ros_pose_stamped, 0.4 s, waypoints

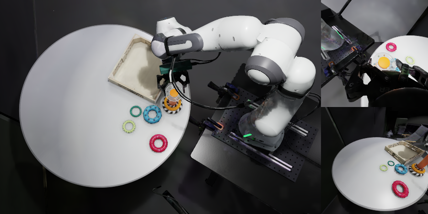R 404 99 188, -48 53 -70, 75 66 -1, 85. Camera 237 503 1419, 15 -25 -96, -86 -52 0
pose: {position: {x: 0.4042, y: 0.0994, z: 0.1881}, orientation: {x: -0.379, y: -0.841, z: -0.155, w: 0.353}}
gripper: {position: 0.0853}

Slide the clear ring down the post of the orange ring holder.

pose: {position: {x: 0.4042, y: 0.1027, z: 0.1274}, orientation: {x: -0.377, y: -0.843, z: -0.160, w: 0.350}}
gripper: {position: 0.0696}
